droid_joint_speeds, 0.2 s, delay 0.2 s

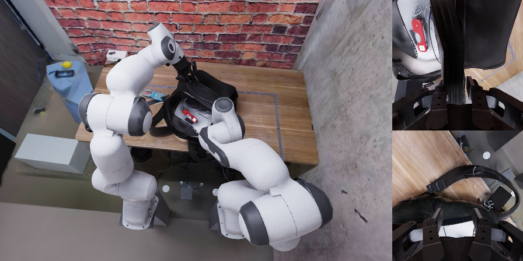R joints 11 -34 13 -166 -2 142 107, 343 -136 216, 20 -8 -98, -77 61 -21, 46. L joints -7 10 -3 -106 -35 111 -89, 568 28 321, -11 -53 -84, 76 -59 27, 26. Camera -196 -33 1206, 47 2 -88, 8 -100 2

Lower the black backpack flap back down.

[-0.07, -0.27, -0.16, 0.01, -0.06, -0.26, -0.19, 0.46, 0.05, -0.40, 0.05, -0.69, -0.52, 0.38, 0.78, 0.70]
